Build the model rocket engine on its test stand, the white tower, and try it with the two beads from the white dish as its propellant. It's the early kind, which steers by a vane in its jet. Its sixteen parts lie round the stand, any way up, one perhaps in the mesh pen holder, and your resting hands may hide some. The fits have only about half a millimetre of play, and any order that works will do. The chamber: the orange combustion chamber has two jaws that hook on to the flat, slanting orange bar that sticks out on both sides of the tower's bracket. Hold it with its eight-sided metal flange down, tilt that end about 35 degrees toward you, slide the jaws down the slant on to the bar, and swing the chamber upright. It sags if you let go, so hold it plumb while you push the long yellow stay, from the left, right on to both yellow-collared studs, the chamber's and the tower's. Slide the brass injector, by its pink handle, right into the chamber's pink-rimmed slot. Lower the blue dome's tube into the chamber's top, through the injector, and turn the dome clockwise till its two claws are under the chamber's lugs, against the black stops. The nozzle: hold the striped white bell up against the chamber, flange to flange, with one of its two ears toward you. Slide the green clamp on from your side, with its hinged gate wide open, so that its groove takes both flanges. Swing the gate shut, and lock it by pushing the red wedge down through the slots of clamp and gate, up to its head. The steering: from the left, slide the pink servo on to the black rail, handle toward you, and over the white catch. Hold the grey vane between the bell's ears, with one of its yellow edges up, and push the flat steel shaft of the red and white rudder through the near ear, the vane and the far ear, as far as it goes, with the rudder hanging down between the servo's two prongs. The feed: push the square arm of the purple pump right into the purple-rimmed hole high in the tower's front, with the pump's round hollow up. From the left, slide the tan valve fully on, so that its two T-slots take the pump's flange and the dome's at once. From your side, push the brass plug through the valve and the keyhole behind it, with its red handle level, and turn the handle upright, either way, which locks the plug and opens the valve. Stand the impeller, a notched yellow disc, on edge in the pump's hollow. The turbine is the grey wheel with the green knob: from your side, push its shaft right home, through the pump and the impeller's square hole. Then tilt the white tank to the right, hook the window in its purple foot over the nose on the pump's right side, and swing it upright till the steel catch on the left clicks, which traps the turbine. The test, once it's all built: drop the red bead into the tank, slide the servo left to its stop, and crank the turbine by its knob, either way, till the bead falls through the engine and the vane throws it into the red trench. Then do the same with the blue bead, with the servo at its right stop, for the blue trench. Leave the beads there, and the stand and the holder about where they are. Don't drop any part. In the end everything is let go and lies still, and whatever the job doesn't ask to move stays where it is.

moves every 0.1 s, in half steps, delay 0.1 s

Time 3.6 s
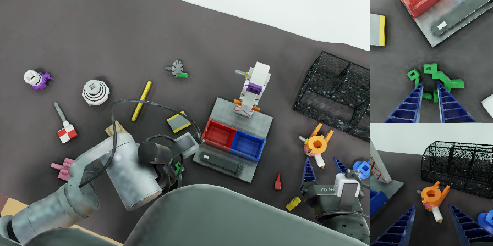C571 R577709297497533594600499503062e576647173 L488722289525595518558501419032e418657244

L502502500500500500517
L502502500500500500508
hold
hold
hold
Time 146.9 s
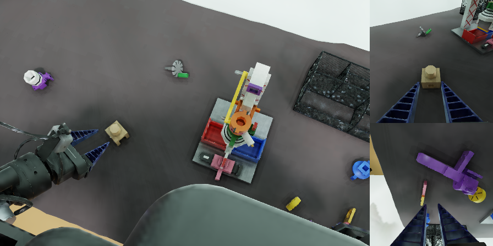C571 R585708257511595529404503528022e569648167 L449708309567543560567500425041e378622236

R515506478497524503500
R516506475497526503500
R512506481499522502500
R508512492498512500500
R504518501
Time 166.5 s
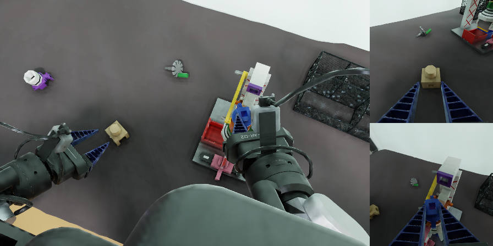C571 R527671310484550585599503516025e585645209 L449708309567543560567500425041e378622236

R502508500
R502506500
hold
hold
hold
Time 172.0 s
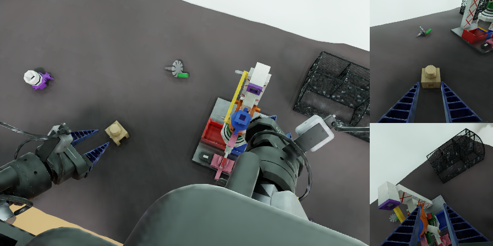C571 R545668303539560570564537433042e551658212 L449708309567543560567500425041e378622236

R499496502
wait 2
R500500500e498500500
R501504498501504504500e500500498
R503508495501508510500e499500496
R508514492500512515500e500502494
R512518489501518520500e499502490
R513520486502520524500e500502485
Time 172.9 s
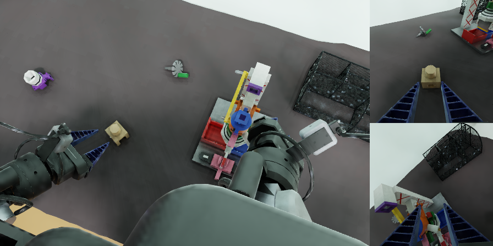C571 R546671302538564567553544428042e551658211 L449708309567543560567500425041e378622236

R514524484503524526500e502504483
R518528483503528528500e501504481
R519530479502530532500e501504479
R521530476503534534500e500502477
R522530474503538536500e500502477
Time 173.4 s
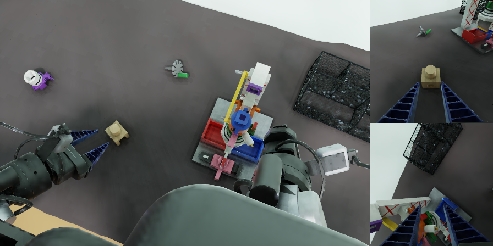C571 R549678297535572559522555420042e551659206 L449708309567543560567500425041e378622236

R522534472501542537500e500502475
R523534469501544537500e499502473
R522534465502546539500e500502469
R524532463504550538500e502502467
R526530463504552538500e502500467
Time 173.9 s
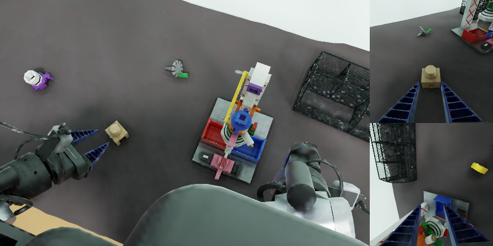C571 R554687289528583547467555423042e551660200 L449708309567543560567500425041e378622236

R523528461501552537500e500500467
R525526461501554537500e498500469
R523526459501554537500e499498465
R525524459502556532500e499498465
R523522459502556531500e499496465
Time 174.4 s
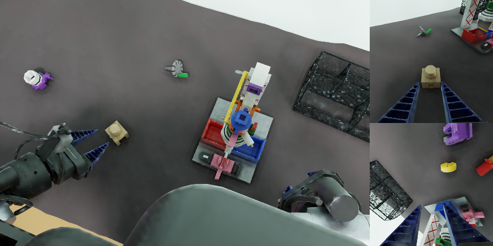C571 R559695278518591536418534454042e551659192 L449708309567543560567500425041e378622236

R523520459500554531500e498496468
R525516459500554531500e498496469
R523514459501554529500e498494468
R521514460500552525500e498494468
R519512462500550523500e497494472
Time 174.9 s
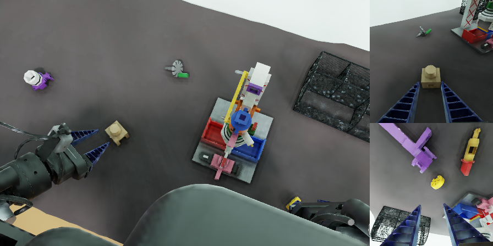C571 R564700268507595530400507503042e550658183 L449708309567543560567500425041e378622236

R520508464500548523500e497494474
R518506466499544521500e498494476
R519506468498540517500e498494478
R515504471500538516500e498494478
R514502474500534515500e499494480
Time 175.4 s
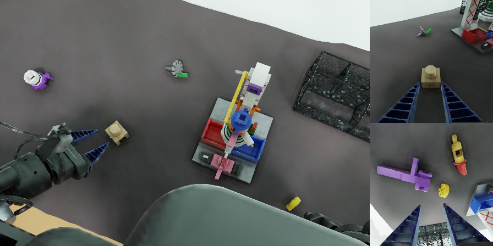C571 R568702259500596527411487544042e550657177 L449708309567543560567500425041e378622236

R513502476499528511500e498494484
R512500481498524509500e498496486
R509500485500520508500e499496488
R508500490501514504500e498496490
R506500492500508502500e499498494
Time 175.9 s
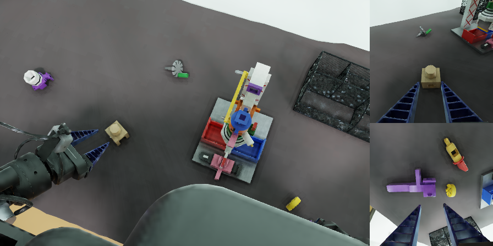C571 R570703254496596527425480563042e549656173 L449708309567543560567500425041e378622236

R503498497e502500500
hold
hold
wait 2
R501516506
R500528508
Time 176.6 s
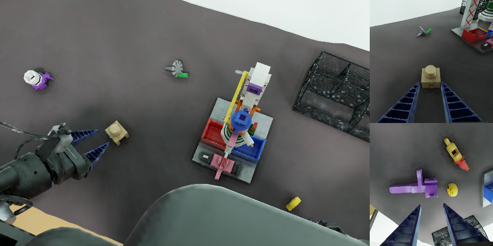C571 R571704254497596528427479565042e550655172 L449708309567543560567500425041e378622236

R495528505500500498500e525490483
R495524505e537488482
R497522503
R497518503
R499514504e526492496
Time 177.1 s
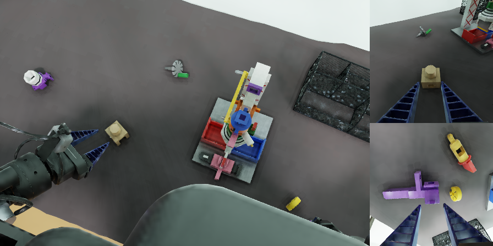C571 R570709255498596528427479565042e553654170 L449708309567543560567500425041e378622236

R499512504e532492494
R499512502
R497512505
R497510505
R499506502500500500472
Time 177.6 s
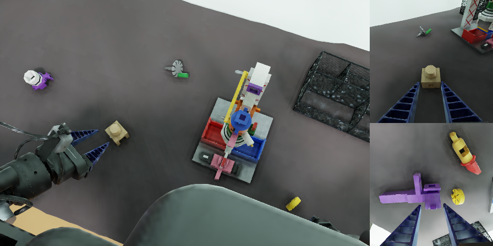C571 R570712256498596527427480566042e557653169 L449708309567543560567500425041e378622236

R497502503500500500472e516496498
R499502502500500500484e516496498
R498502500500498500489
R498500500500498500489
R498500500500498500489
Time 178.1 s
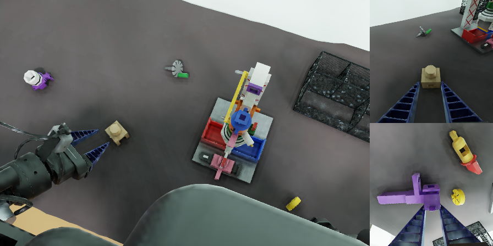C571 R570713256498596527427480566026e559652169 L449708309567543560567500425041e378622236

R498486500
R498470500
R501454504504498501490
R503446505508496500490
R503448512525484500490
R496454517542470502490
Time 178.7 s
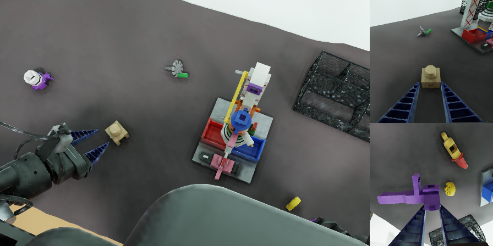C571 R569703257495594533424475560026e561650167 L449708309567543560567500425041e378622236

R490456517547464498490
R483454521551462497490
R471454524548458496490
R467456525543456491490
R456454532543454489490
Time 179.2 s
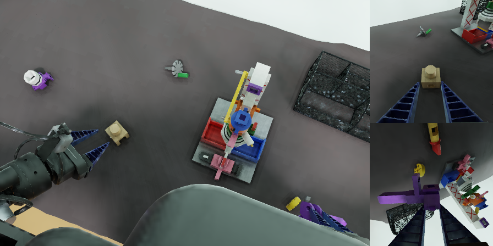C571 R563689265476571567409459511026e563637150 L449708309567543560567500425041e378622236

R449456534543452489490
R441456538543452489490e551498528
R440454540543452489490
R432452542541448490490
R429452547541448492490
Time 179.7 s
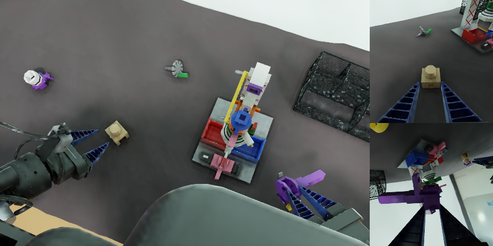C571 R547676274448545573414477454026e575636156 L449708309567543560567500425041e378622236

R425448552541448498490
R421450553537448501490
R430456551532454504490
R439464544525460510490e495538619
R454474539516468513490e488528606
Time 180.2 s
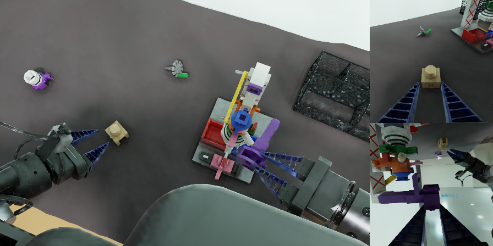C571 R528664286419522553445500416026e580647182 L449708309567543560567500425041e378622236

R465480534508474516490
R481490530505482513490
R490496527502488510490
R500498523501494506490
R503498522
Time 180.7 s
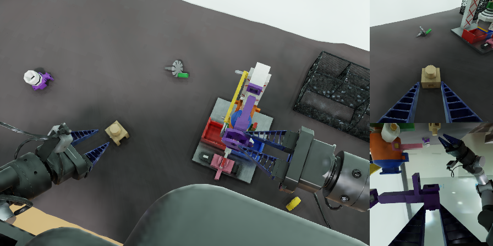C571 R522660294408510539461501408026e578651202 L449708309567543560567500425041e378622236

R501498512
R499498504
hold
R496498501
R496498499
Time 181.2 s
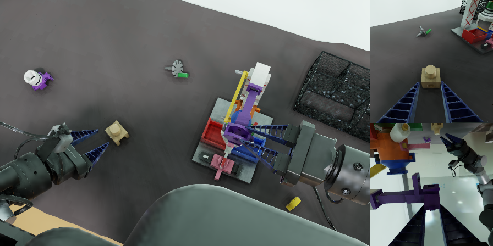C571 R523660296408509539461501408026e578650206 L449708309567543560567500425041e378622236

R496498499
R496498501
R496498501
R496498499
R496498499
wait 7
R503500503500500502490
R506500507501500506490
R507500511
R507500511
R506498509
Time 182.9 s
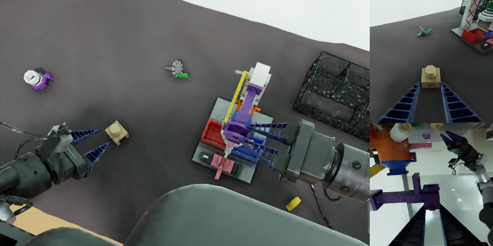C571 R523660297408507538462500408026e577650207 L449708309567543560567500425041e378622236

R506498509
R504498507
R504498507
R504498507
R503498505
R503498505
R503498505
R503498505
R503500505
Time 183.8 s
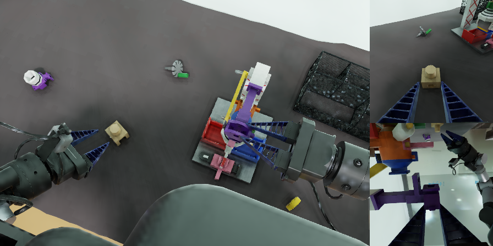C571 R524660297408507538462500407026e577650208 L449708309567543560567500425041e378622236

R503500503
hold
hold
hold
hold
hold
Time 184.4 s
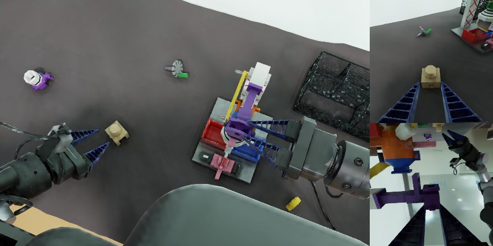C571 R524660298408507538462500408026e577650209 L449708309567543560567500425041e378622236

hold
R501500506
R505500511
R504500507
R501500506
R502500508
R502500508
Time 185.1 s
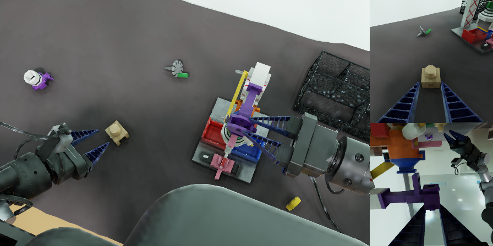C571 R525660300408507539461500408026e578650211 L449708309567543560567500425041e378622236

R503500505
R503500503
R501500506
R501500506
hold
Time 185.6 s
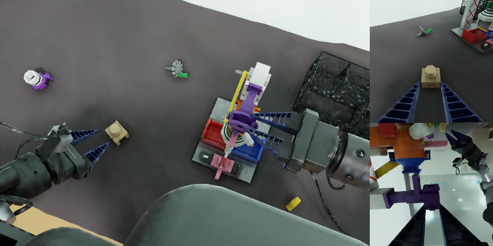C571 R525660302408507539461500408026e578649213 L449708309567543560567500425041e378622236

hold
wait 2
R504500507
R506500515
R507500519
R506500517
